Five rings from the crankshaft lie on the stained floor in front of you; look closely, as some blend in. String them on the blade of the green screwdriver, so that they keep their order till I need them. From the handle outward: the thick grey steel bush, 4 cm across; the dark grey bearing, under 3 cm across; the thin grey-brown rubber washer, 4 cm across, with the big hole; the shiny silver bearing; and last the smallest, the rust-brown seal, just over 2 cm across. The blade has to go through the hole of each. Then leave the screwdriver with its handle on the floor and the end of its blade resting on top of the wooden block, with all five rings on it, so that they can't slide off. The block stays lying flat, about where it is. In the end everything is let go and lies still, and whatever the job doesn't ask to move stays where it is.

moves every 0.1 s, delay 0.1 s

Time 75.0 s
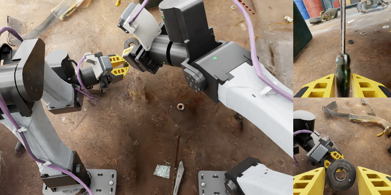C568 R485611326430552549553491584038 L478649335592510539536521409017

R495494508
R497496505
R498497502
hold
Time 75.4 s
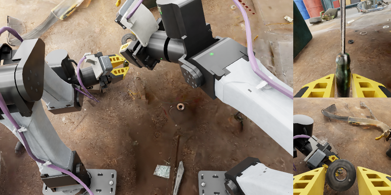C568 R484609328429550550553491584038 L478649335592510539536521409017

hold
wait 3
R500505501498500499490
R499509502497500498490
R498514502496500497490
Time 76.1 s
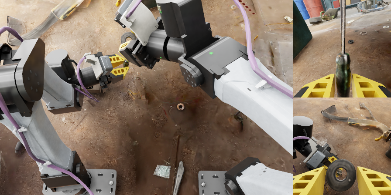C568 R484609328429550550553490584038 L478649335592510539536521409017

R499518502495500497490
R499524502494500496490
R498528503493500495490
R497533504494500496490
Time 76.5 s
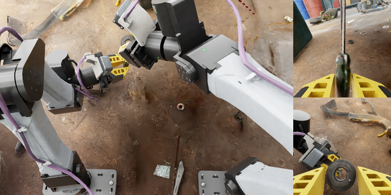C568 R483614330431554548553493585038 L478649335592510539536521409017

R495535505496500498490
R494532504
R495534503
R496534501 L501499498
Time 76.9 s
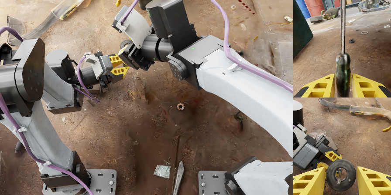C568 R481622332432557546553495585038 L478649335591511540537521409017

R497532501 L501498498
R498526499 L501498498
R499521498 L501498497
R500516497 L502498497501503500490
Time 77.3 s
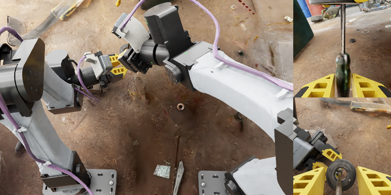C568 R479629333432557546552495585038 L478649335591511540538520410017

R501514497 L502498497
R502513497 L502497497
R502512497 L501496498
R502512497 L501496499
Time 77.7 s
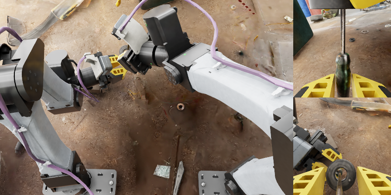C568 R479630333432557545552495585038 L477650335591512540538520409017

R502511497 L501496499
R502510498 L501496500
R502508499 L501497501
R502505500 L500498502
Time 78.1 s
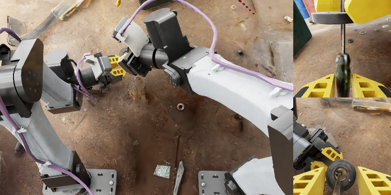C568 R479631333431557545552495585038 L478649334592511538535521409017

R502504500
R502503499 L500500502
R502503500 L500501502
R502503500 L500501502
R502502500 L500501502
R502502499 L499501502
R502502499 L499501502
R502502499 L499501502
R501502499 L499501502
L499501502
L499501502
L499501502
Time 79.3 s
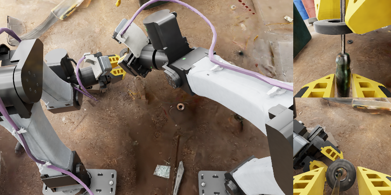C568 R479632333432557545552495585038 L478649334592510537535521409017

L499501502
L499501502
hold
hold
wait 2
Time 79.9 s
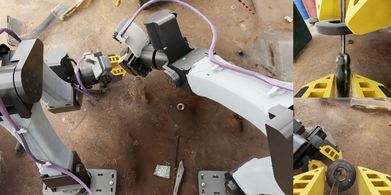C568 R479632333432557546553495585038 L478649335592511538535522409017

hold
hold
R500499499500499500514
R500499499500500500510
R499499499500499500506
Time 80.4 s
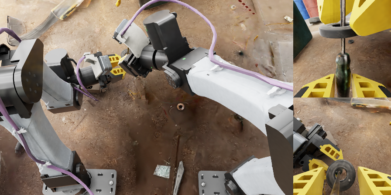C568 R479633333433558546553495585044 L478649335592511538535522409017

hold
hold
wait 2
R511499492
R523498485
